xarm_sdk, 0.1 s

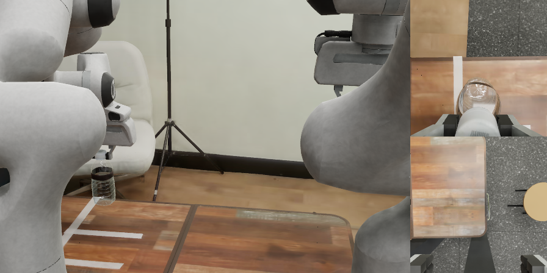R 323 -248 448, -4 1 -100, -2 -100 -1, 78. L 676 397 175, 2 -1 -100, 0 -100 1, 32. Camera -571 -105 694, 93 16 -33, 17 -99 0
right.set_servo_cartesian([323.4, -247.5, 447.7, -179.6, 2.2, -0.9])
right.set_gripper_position(849)
left.set_servo_cartesian([676.3, 396.8, 175.2, 179.7, -1.1, -0.2])
left.set_gripper_position(351)

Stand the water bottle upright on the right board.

left.set_servo_cartesian([661.7, 390.5, 189.2, 179.8, 0.2, 0.3])
left.set_gripper_position(0)
